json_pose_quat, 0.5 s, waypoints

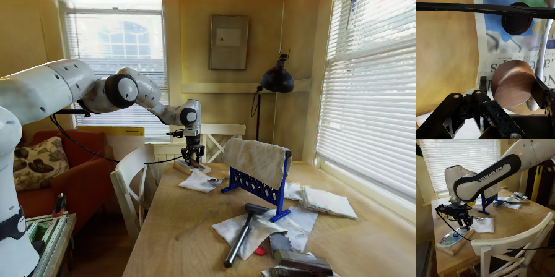R 623 483 59, 0 0 -100, 97 25 0, 55. Camera 286 -528 430, 38 90 -21, 92 -39 1
{"arm": {"position": [0.623, 0.483, 0.059], "rotation": [0.001, 0.612, 0.791, 0.001], "gripper": 0.055}}

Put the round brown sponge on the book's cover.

{"arm": {"position": [0.622, 0.483, 0.062], "rotation": [0.003, 0.610, 0.792, 0.000], "gripper": 0.015}}
